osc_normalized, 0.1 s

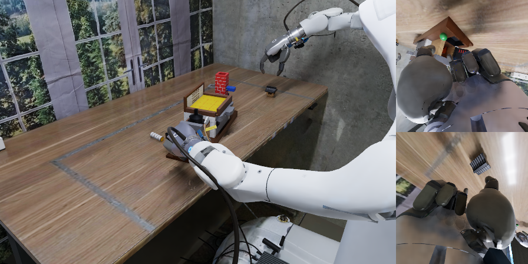R 468 -454 119, 1 0 -100, -100 -9 -1, 56, tips -76 -127 231, -74 -196 231, -38 -144 129, -10 -143 128, 2 -156 117. L 413 208 80, 13 -70 -71, 98 18 0, 35, tips -65 141 223, -65 188 224, -30 148 125, -9 148 127, 6 160 114. Camera -58 863 550, 51 -71 -48, -81 -58 0

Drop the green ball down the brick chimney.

[-0.009, -0.006, -0.025, 0.000, 0.000, 0.000, -0.23, 0.000, 0.000, 0.000, 0.000, 0.000, 0.000, 0.000, 0.000, 0.000, 0.000, 0.000, 0.000, 0.000, 0.000, 0.000, 0.000, 0.000, 0.000, 0.000, 0.000, 0.000, 0.28, 0.000, 0.000, 0.000, 0.000, 0.000, 0.000, 0.000, 0.000, 0.000, 0.000, 0.000, 0.000, 0.000, 0.000, 0.000]
